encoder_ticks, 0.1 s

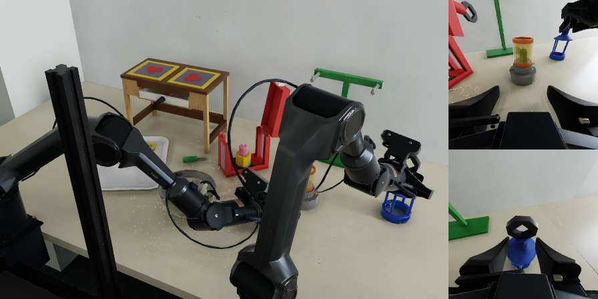R joints -17 106 -46 -3 -28 4, 446 -464 119, 83 -30 -47, -34 -94 0, 50. L joints -69 148 -94 -60 -45 37, 341 -214 24, 83 -46 -32, -48 -88 -1, 95. Camera -442 -448 706, 75 37 -54, 44 -90 0
1852,3252,1520,2013,1734,2093,50,1262,3732,981,1367,1535,2465,95

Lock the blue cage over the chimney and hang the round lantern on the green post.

1856,3270,1500,2017,1729,2090,50,1262,3732,981,1367,1535,2465,96
